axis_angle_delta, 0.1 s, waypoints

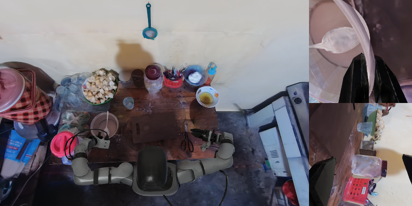R 218 -228 139, 35 90 -25, 6 24 97, 79. L 219 332 65, 36 -15 -92, -88 26 -38, 7. Camera 8 -3 1114, 38 -1 -92, -4 -100 -1

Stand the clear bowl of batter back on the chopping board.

right position: 0.0 0.0 0.0; rotation: 0.43 -0.33 0.84 0.3; gripper: 8.0
left position: 0.0 -0.2 1.6; rotation: 0.11 0.07 -0.99 0.8; gripper: 0.0
